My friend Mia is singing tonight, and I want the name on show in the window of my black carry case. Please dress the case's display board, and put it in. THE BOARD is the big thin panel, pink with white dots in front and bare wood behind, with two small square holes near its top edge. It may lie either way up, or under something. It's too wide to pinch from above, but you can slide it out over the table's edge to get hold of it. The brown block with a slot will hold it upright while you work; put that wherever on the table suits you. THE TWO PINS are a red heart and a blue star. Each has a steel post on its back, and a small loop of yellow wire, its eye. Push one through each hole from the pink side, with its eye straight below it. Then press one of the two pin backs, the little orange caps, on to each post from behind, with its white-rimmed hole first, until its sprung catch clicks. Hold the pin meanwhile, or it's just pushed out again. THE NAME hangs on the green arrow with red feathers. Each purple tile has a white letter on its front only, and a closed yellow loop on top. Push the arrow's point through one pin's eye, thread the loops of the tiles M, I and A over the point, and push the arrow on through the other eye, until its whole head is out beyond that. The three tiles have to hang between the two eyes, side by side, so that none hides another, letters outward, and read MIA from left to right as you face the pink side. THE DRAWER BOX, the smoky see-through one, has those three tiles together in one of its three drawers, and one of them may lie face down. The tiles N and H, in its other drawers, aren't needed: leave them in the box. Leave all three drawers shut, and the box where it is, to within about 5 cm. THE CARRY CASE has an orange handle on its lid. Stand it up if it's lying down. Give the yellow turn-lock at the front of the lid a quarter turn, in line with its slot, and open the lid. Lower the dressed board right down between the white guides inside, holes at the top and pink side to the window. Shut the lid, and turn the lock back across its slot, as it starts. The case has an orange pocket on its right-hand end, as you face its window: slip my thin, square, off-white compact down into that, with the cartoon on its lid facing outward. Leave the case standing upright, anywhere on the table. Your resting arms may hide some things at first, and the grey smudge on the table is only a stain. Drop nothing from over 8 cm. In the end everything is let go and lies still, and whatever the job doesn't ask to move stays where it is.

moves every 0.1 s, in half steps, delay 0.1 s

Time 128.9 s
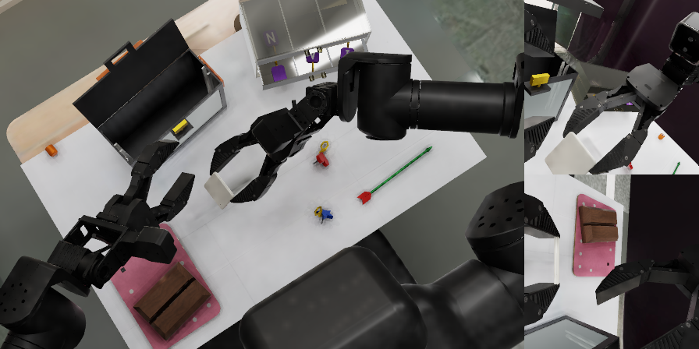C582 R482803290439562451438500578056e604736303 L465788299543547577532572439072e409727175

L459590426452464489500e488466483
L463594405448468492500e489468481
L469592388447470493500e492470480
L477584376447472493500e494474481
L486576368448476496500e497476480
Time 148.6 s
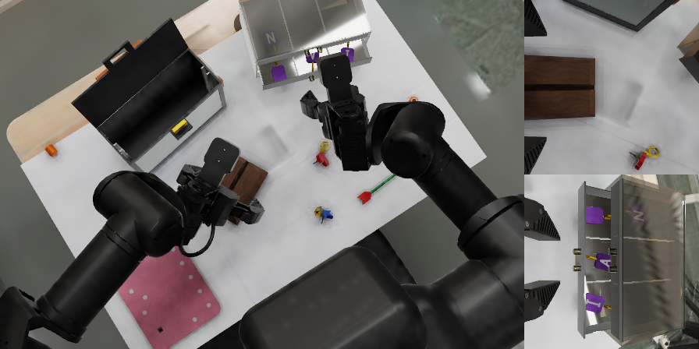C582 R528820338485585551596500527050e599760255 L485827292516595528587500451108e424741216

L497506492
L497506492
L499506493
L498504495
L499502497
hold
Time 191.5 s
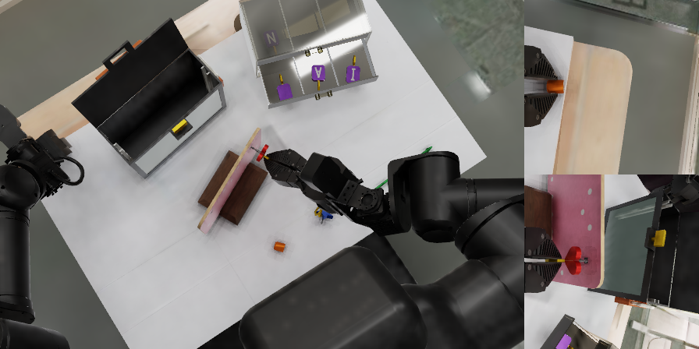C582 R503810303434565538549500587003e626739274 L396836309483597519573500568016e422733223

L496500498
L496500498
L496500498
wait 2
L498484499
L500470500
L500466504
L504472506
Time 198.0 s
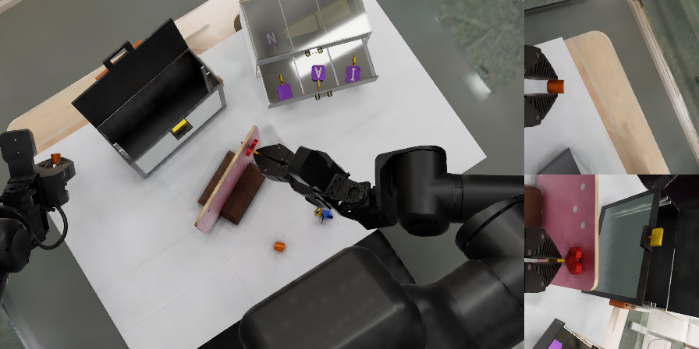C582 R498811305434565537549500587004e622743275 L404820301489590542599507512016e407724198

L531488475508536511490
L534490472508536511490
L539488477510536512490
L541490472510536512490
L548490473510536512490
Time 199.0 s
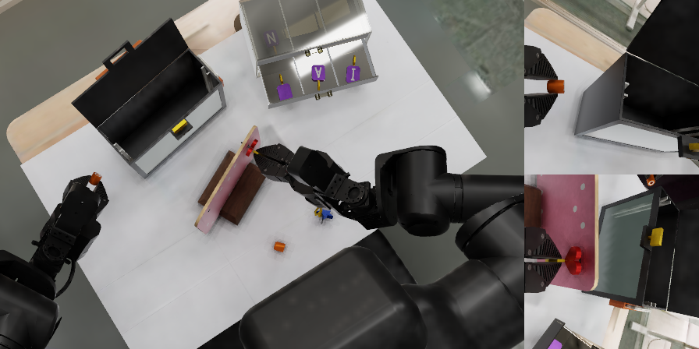C582 R498811305434565537549500587004e621743275 L423812290501577563582536455016e404717179

L562494475514532512490
L564494476516532513490
L567494478517532511490
L566494484517530511490
L566496489517530511490
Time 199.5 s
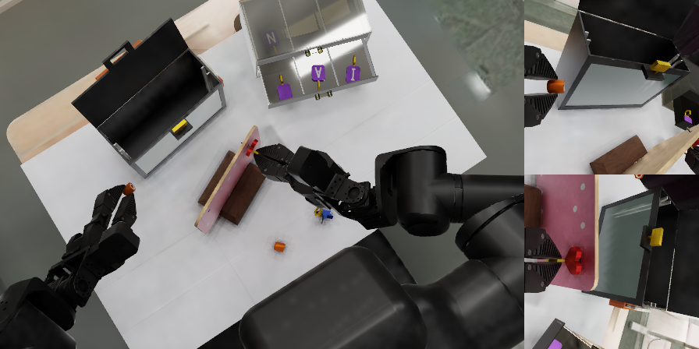C582 R498811305434565537549500587004e621743275 L439809287513567573560553441016e405716174

L568496494517532511490
L568496499517532511490
L564498506517532511490
L562500511515534510490
L556500517515534510490
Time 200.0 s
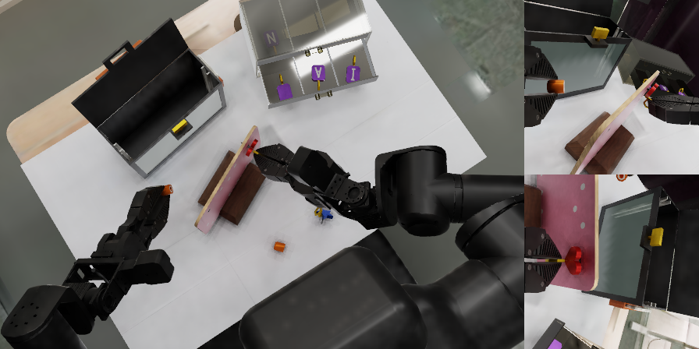C582 R498811305434565537549500587004e621743275 L456806287529556577535569437016e405719176

L553500524515532510490
L548502533514532512490
L548502538513534513490
L542502546513534513490
L540502554513534513490
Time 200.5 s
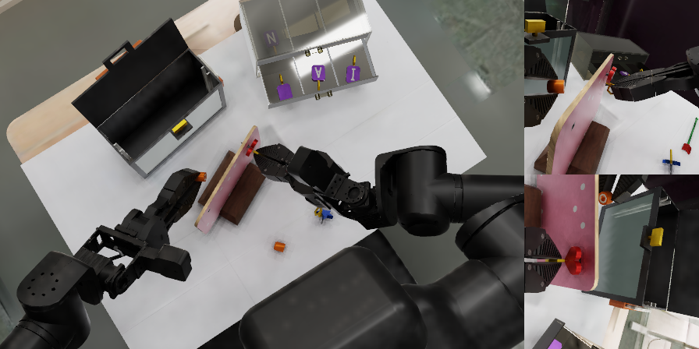C582 R498811305434565537549500587004e621743275 L470805295547549573508580441016e407724188

L529504557512530515490
L520502553510526512490
L514504543508520511490
L503504524505510507490
L504504518502508505490e506494532
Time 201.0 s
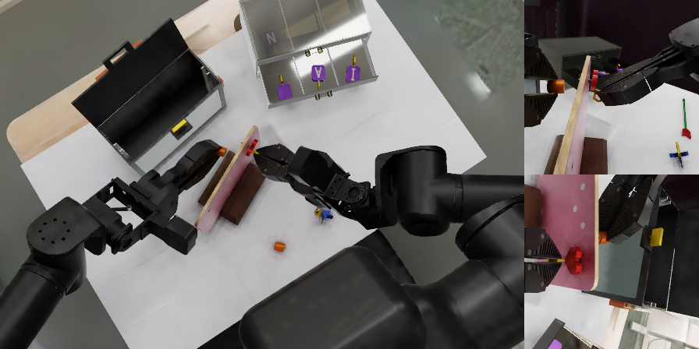C582 R498811305434565537549500587004e621743275 L478805307559548565487585449016e410726205

L505504521502510505490e508494538
L509502522504512504490
L503506515504508506490
L503506513502506505490
L503504513501506503490
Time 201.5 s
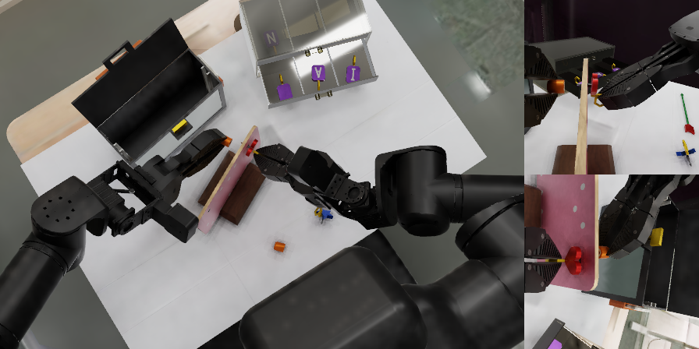C582 R498811305434565537549500587004e621743275 L480805312562548562480586453016e412726212

L501506512501506503490
L501506512503506504490
L503504508503506504490
L501504503
L498504499
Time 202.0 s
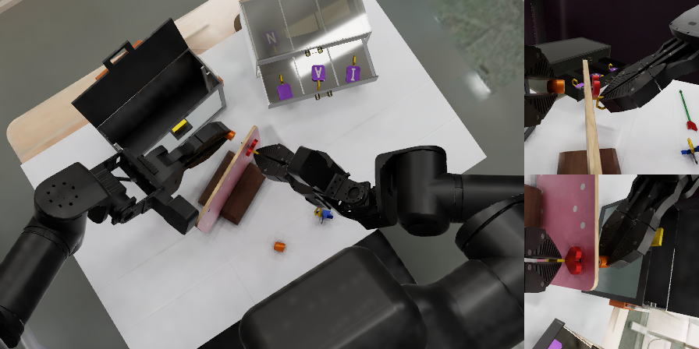C582 R498811305434565537549500587004e621743275 L482806315564548560476587456016e414726217

L497504496
L497504496
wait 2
L504502496
L511502492
L515502488
L516504486
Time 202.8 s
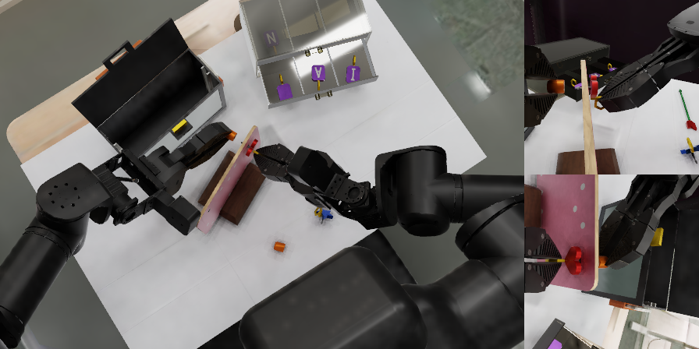C582 R498811305434565537549500587004e621743275 L483806315564548560475587457016e414726217

L513502488
L511502492
L507502495
L507504495
L506504492
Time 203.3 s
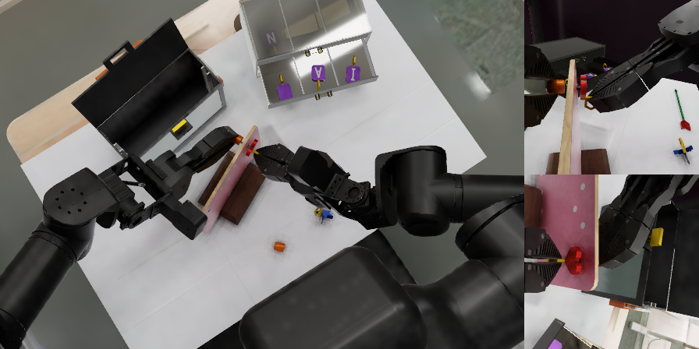C582 R498811305434565537549500587004e621743275 L485806313564548560475587457016e414726215

L506504492
L508502493
L509502491
R500500500499500497497 L510500489
R502498501 L512500490
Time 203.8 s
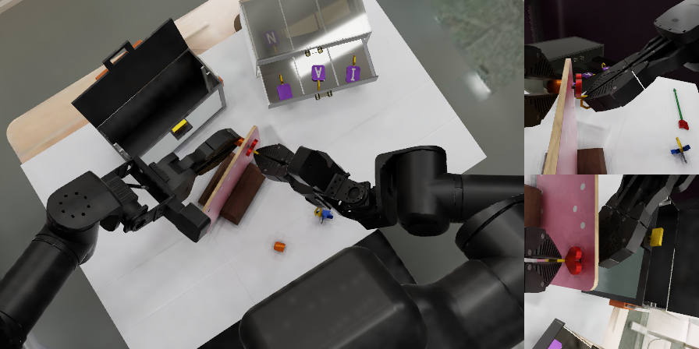C582 R498811305434565537549500587004e621743275 L486806312564548560475587456016e413726214

R502498501497500496497 L512500490
L514500489
R501498503 L515498488
R501498503499500497497 L518498487
R500498504 L517498488
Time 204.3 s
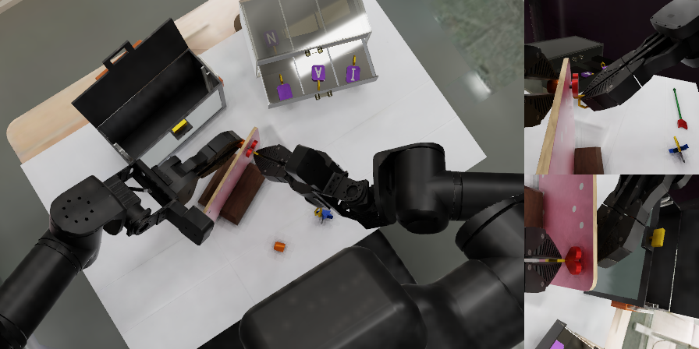C582 R498811305435567536549501587004e621743275 L487806311563549561475586456016e413726213

R499498506 L515498492
R502498505 L510500494
R502498505 L510500494
R502500505 L510500494
R502500505 L510500494
R502500505 L510500494
R500500504 L510500494
R501500503 L504500497
R500500500 L497502501499500502490
R500500500500500500514 L497502501499500502515
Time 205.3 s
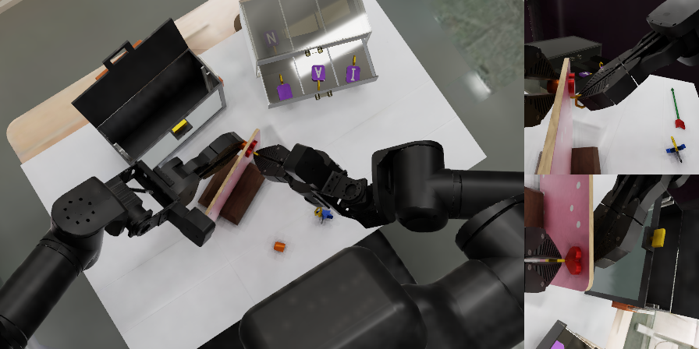C582 R498811305435568536549501587004e621743276 L488806311563549560475586456016e413726213

R500500500500500500511 L500500500500500500515
R499500502500500500508 L497500501500498500513
L495502502499498502506
L495502502
L494502504
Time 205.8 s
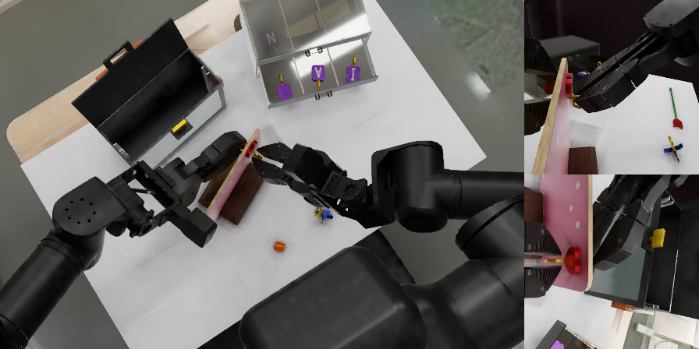C582 R498811305435568536549501587013e621743275 L489806310564549560475586456030e413726213

L494500504
L494500504
R510492494 L482496500
R518484491 L473492500
R519482489 L469490500
R516486490 L475492501
R513488491 L477494502
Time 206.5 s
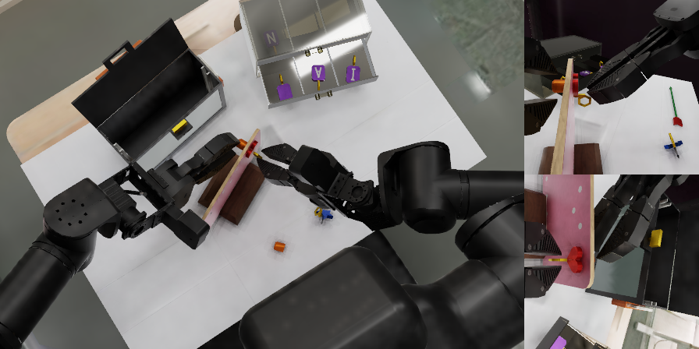C582 R500808304435568536549501587013e623741276 L485805309563549559475586456030e412725212

R513490493 L481492502
R513490493 L479492503
R513490493 L479492503
R511490492 L480494503
R506494496 L487496504
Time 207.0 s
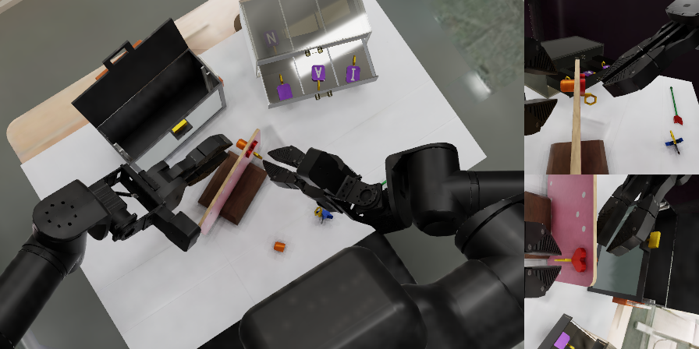C582 R503805302435568536549501587013e626738276 L482803308564549559475586456030e410724210

L488498505
L490498506
L490498506
L493498505
L493498505
L493500505
L494500504
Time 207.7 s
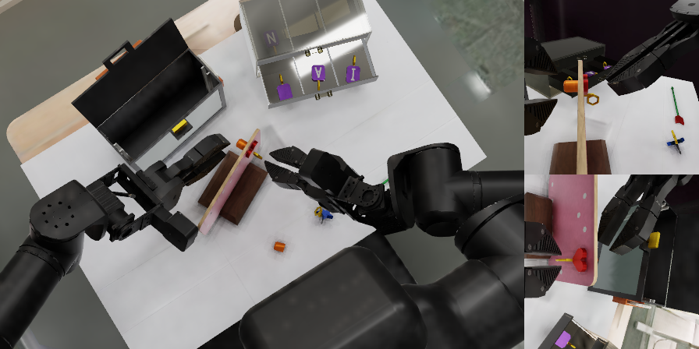C582 R504805302436568536549501587013e627737277 L481803308563549560475586456030e410723210

L494498504
L496498504
L496498504
L496500503
L496500503
L496500503
L496500503
L496500503
L496500503
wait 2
R508496497515494497527
R517494497530486493527
R522498487531484491520
R524498488532484489507
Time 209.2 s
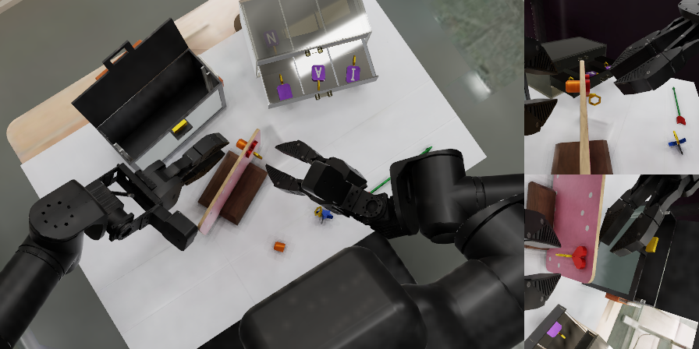C582 R506804303435564542544486589035e628735277 L481803308563549560475586456030e410723210

R522496488534484490500
R522498488534484490500
R522500487533484492500
R522502488534486490500
R522502488534486490500
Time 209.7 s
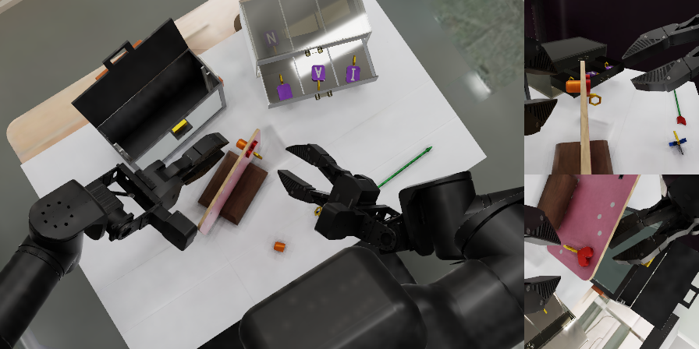C582 R511801301433553552530455584039e630731279 L481803309563549560475586456030e410723210

R519498489535486493500
R518498491537484494500
R516498490534484495500
R516498490534484495500
R513496491536484496500
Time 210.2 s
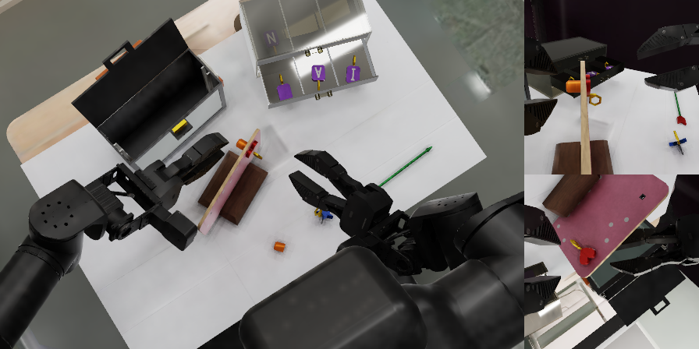C582 R515799300428537558517428568039e631730279 L481803309563549560475586456030e410723210

R513498491536484496500
R513500491534484495500
R511500492534482495500
R509500491536482496500
R510500494536480496500
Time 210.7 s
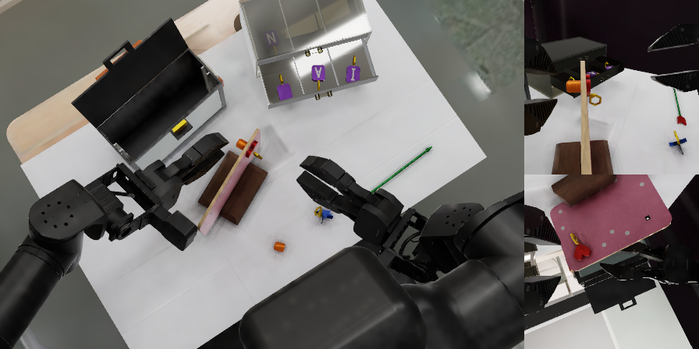C582 R517797297419520556507410543039e631729280 L481803309563549560475586456030e410723210

R509502491534480495500
R508502493533478497500
R506502492532478498500
R504504496532478498500
R505506494532476498500
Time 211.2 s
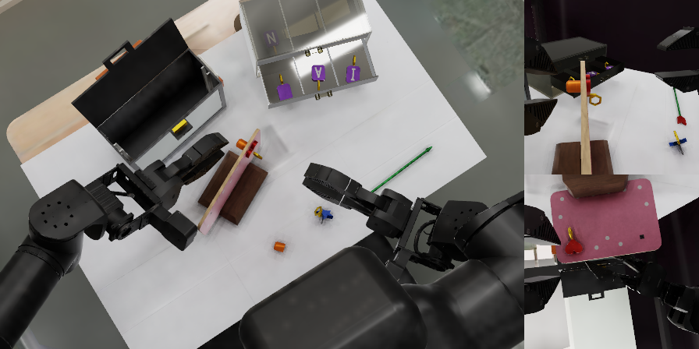C582 R519796295410506543500401514039e630729282 L481803309563549560475586456030e410723210

R504508496532474498500
R504508496530474497500
R504508497530474499500
R504510497529472501500
R504512497529472501500
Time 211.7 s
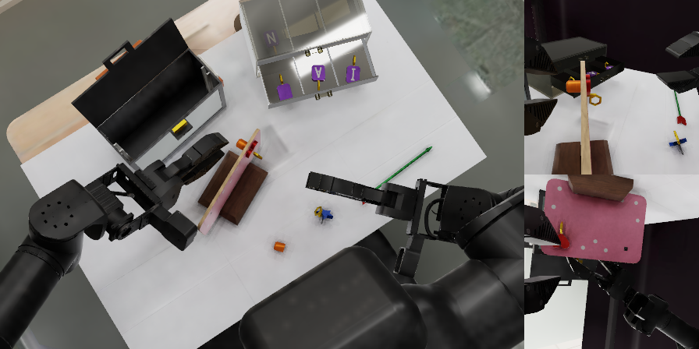C582 R520797292402497521500401487039e628729285 L481803309563549560475586456030e410723210

R503512499529472501500
R501514498526470502500
R500514500526470502500
R500514500526470502500
R501516498526470502500
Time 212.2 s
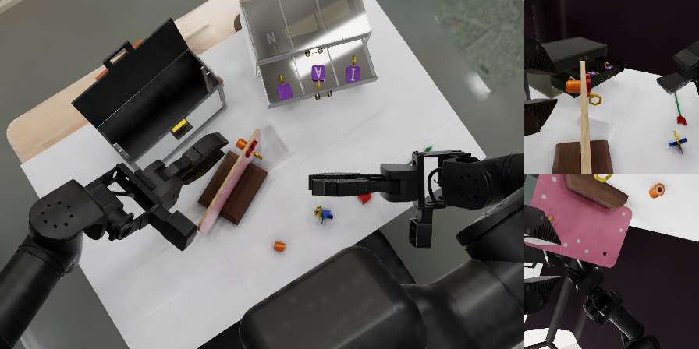C582 R521800291401494492509407465039e624730290 L481803309563549560475586456030e410723210

R502516501526470502500
R502516501524470501500
R501518503525468499500
R499518502523468498500
R498518504522468500500
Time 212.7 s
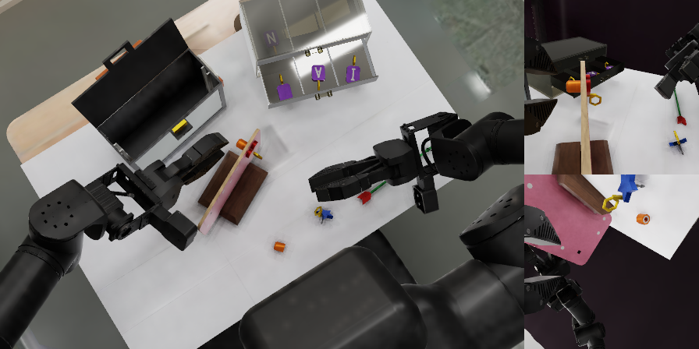C582 R522804289407498463522416450039e618732294 L481803309563549560475586456030e410723210

R499518502522468500500e470514514
R501520503525468499500
R499518506525470499500
R499518506523470498500
R501520503523468498500
